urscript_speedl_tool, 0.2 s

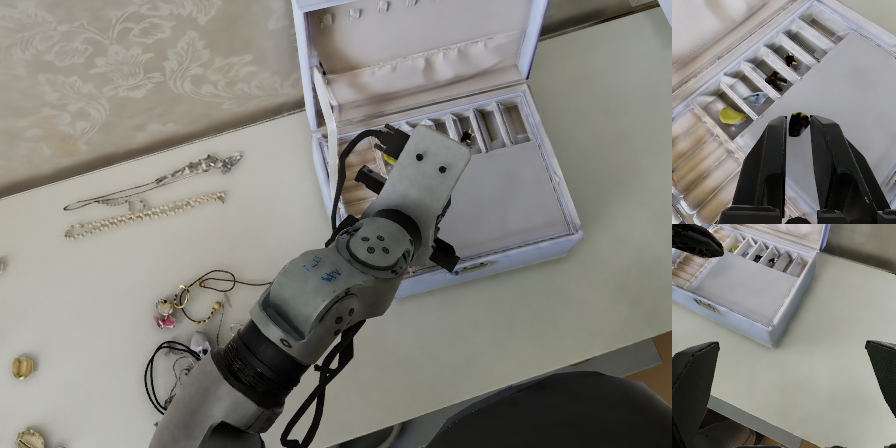R 313 566 173, -57 57 59, 74 5 67, 82. L 91 673 256, 43 63 65, 84 -2 -54, 13. Camera 769, 0 95 31, 100 0 0

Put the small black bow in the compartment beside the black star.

speedl(in_tool([0.000, 0.000, 0.000, 0.00, 0.00, 0.00]), a=5) # right
rq_move(0) # right
speedl(in_tool([0.104, 0.114, 0.171, 0.13, 0.18, -0.07]), a=5) # left
rq_move(255) # left
